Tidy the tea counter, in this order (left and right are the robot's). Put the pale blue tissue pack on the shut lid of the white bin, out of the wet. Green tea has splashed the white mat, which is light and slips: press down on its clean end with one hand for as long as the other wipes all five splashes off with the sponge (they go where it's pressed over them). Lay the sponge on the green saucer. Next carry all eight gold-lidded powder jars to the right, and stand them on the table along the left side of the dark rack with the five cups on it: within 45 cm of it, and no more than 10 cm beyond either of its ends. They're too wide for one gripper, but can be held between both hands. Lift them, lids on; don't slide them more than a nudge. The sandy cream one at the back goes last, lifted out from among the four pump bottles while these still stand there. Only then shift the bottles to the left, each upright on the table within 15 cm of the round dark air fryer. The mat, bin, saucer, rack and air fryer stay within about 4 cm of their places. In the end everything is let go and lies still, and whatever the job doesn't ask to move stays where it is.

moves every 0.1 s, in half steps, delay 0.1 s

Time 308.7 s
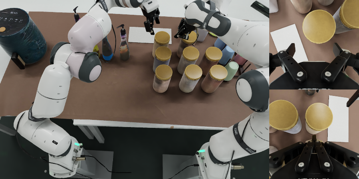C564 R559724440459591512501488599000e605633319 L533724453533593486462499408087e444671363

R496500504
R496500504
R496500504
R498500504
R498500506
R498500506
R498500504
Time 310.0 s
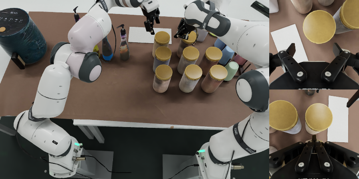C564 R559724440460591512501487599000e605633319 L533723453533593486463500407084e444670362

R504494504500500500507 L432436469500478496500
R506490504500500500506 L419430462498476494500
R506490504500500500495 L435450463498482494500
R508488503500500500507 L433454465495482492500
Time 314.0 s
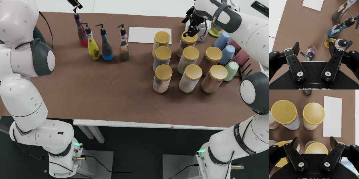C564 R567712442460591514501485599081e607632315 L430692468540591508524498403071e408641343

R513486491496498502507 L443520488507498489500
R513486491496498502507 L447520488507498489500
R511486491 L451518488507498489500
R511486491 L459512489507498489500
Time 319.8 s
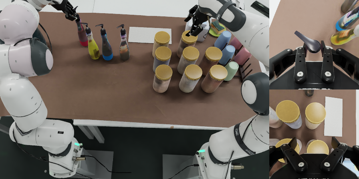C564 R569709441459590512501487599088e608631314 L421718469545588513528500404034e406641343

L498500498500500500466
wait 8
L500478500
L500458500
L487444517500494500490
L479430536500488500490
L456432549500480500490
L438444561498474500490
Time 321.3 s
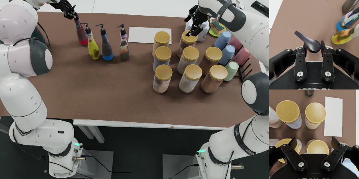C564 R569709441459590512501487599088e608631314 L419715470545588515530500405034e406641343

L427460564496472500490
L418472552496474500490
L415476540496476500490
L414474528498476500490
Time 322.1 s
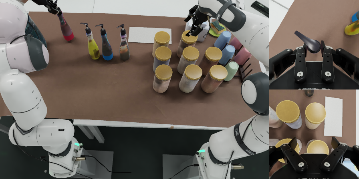C564 R569709441459590512501487599088e608631314 L394713477540589522548501412034e401643347

L439468517500482496490
L436472527500480498490
L435472539500478498490
L437474547500478498490
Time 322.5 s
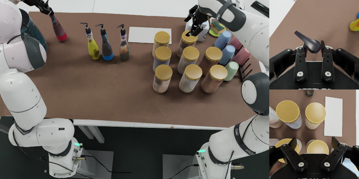C564 R569709441459590512501487599088e608631314 L382713477538589526555500416034e398644348

L447486548500480498490
L463500547500484498490
L483496539500488498490
L497486534500490498490
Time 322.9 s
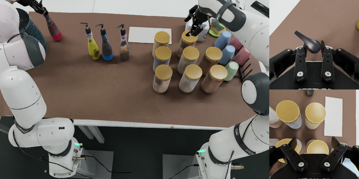C564 R569709441459590512501487599088e608631314 L373716480537589528560500420034e396647351

L502478530500492500490
L504476528500492500490
L504482526500492500490
L504486524500492500490
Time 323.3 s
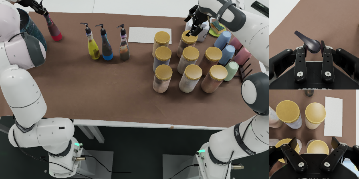C564 R569709441459590512501487599088e608631314 L373718481537589528561499421034e396648352

L504492524502494500490
L504496524502494500490
L504498524500494500490
L504498522
L503498520500494500538
L503498520500494500538
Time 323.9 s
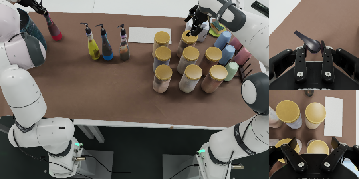C564 R569709441459590512501487599088e608631314 L373718481537588529562499421034e396648352

L503498520500494500538
L505498518498496500528
L505498514498498502516
L503498508
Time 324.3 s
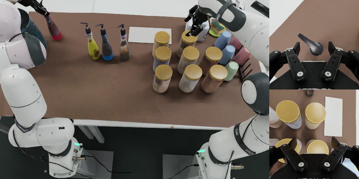C564 R569709441459590512501487599088e608631314 L373718483537588530563500422070e396648353

hold
L496498498
L496498494
L498500494
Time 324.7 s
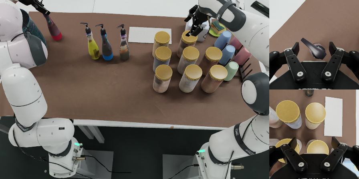C564 R569709441459590512501487599088e608631314 L373718484536588530564500423072e396649354

L502500494
L502500494
L502500496
L493484492
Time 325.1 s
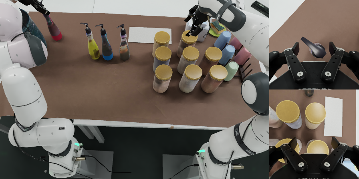C564 R569709441459590512501487599088e608631314 L373718484536588529563500423072e396649354

L487470487
L478444480
L472426474
L472406470
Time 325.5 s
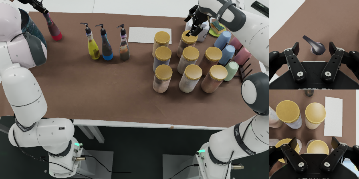C564 R569709441459590512501487599088e608631314 L372714483536588529563500422072e396649354

L472396470
L478410474
L482428479
L489460485
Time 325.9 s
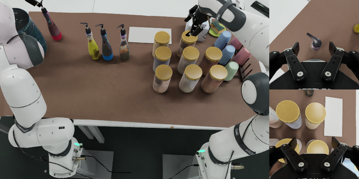C564 R569709441459590512501487599088e608631314 L369699480538588530563499422072e394648352

L491482489
L493496490
L493500490
L491500491
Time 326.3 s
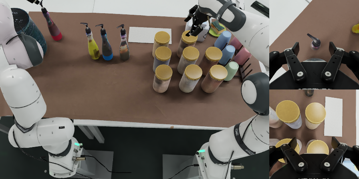C564 R569709441459590512501487599088e608631314 L368696480538588530563499422072e394648351

L491500491
L495500492
L498498494
L502496496
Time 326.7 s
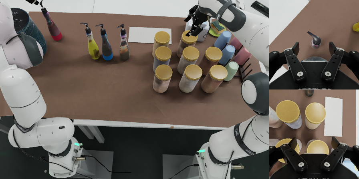C564 R569709441459590512501487599088e608631314 L367696479536589529563500423072e393648351

L504496496
L504496498
L504498498
hold
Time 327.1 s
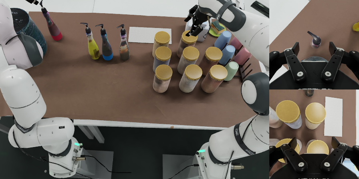C564 R569709441459590512501487599088e608631314 L367695479536589529563500423072e393647351

hold
hold
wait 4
L520496504504504494500
L541490511505508488500
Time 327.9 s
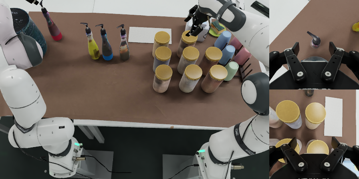C564 R569709441459590512501487599088e608631314 L368695479536589529563500422072e393647351

L569484513510514479500
L589480513514518473500
L589480511516520473500
L590488497520524470500
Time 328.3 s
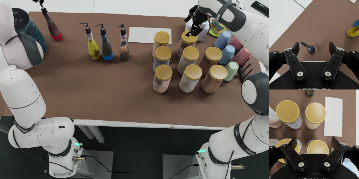C564 R569709441459590512501487599088e608631314 L377694480544585529559497419072e394647351

L589494483522526468500
L580498476520524468500
L575504460520522468500
L572508448520522468500
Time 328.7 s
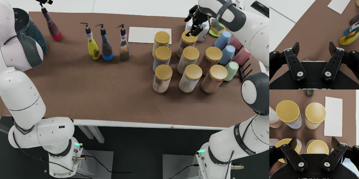C564 R569709441459590512501487599088e608631314 L390694479558576528549494413072e395645348

L574512440522522468500
L569510431522520470500
L567506427520516472500
L564502423518514475500
